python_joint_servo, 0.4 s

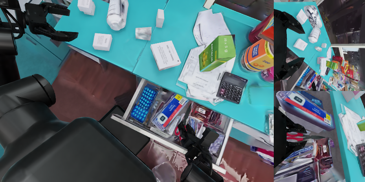R joints 16 -19 -4 -137 -8 81 29, 341 -211 -106, 44 35 -83, 36 -91 -20, 35. L joints 26 25 75 -152 7 74 -86, 266 444 196, 75 -30 -59, -37 -93 0, 103. Camera 180 10 668, 14 14 -98, 71 -70 0
right.servo_j([0.286, -0.329, -0.076, -2.391, -0.139, 1.405, 0.503])
right.gripper.move(0.035)
left.servo_j([0.458, 0.432, 1.313, -2.652, 0.124, 1.292, -1.509])
left.gripper.move(0.103)

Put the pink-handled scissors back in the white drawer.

right.servo_j([0.264, -0.331, -0.057, -2.339, -0.186, 1.366, 0.448])
right.gripper.move(0.045)
